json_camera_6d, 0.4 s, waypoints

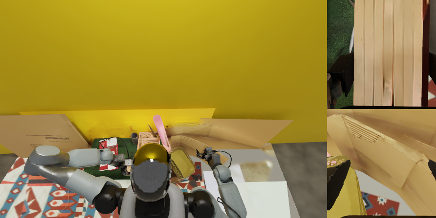R 308 314 1215, -18 -28 94, 98 -17 13, 92. L -248 470 1196, 43 55 72, 3 78 -62, 73. Camera 1322, 0 -62 -79
{"right": {"position": [0.308, 0.314, 1.215], "rotation": [-0.123, -0.945, -0.302, 0.976, -0.170, 0.134], "gripper": 0.092}, "left": {"position": [-0.248, 0.470, 1.196], "rotation": [0.903, -0.286, -0.320, 0.029, 0.785, -0.619], "gripper": 0.073}}

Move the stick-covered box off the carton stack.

{"right": {"position": [0.308, 0.314, 1.215], "rotation": [-0.123, -0.945, -0.302, 0.976, -0.170, 0.134], "gripper": 0.092}, "left": {"position": [-0.245, 0.485, 1.214], "rotation": [0.907, -0.262, -0.330, 0.003, 0.788, -0.616], "gripper": 0.058}}
